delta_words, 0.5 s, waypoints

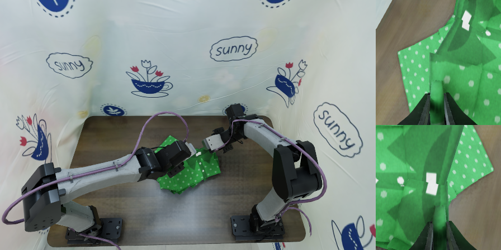R 112 765 399, -62 79 0, -42 -34 84, 11. L -30 724 328, 23 81 55, 58 34 -74, 11. Camera 880, 2 83 56, 100 -3 0

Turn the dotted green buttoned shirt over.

R left 19 up 79 near 6 tipaway 9 cw 6 tipleft 17 close 11 L left 30 up 99 away 6 tipaway 7 cw 10 tipleft 20 close 11
